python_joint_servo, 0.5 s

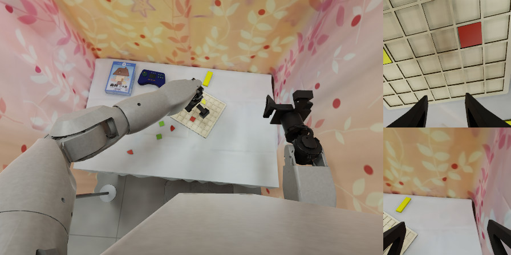R joints 31 -3 -3 126 -4 -27 0, 442 -248 351, 92 -1 -38, -1 -100 0, 89. L joints 41 23 -82 -66 -44 8 62, 538 72 63, 11 10 -99, -71 70 -1, 40. Torso joints -70. Base. Head 0 74. Camera 159 59 942, 28 0 -96, 1 -100 0
right.servo_j([0.544, -0.053, -0.054, 2.198, -0.066, -0.477, 0.009])
right.gripper.move(0.089)
left.servo_j([0.713, 0.407, -1.436, -1.148, -0.769, 0.148, 1.077])
left.gripper.move(0.040)
torso.move(-0.070)
base.move(0.000, 0.000, 0.000)
head.move(0.000, 1.286)

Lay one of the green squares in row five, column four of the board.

left.servo_j([0.698, 0.557, -1.468, -1.290, -0.774, 0.031, 1.041])
left.gripper.move(0.041)
base.move(0.000, 0.000, 0.001)
head.move(0.000, 1.285)
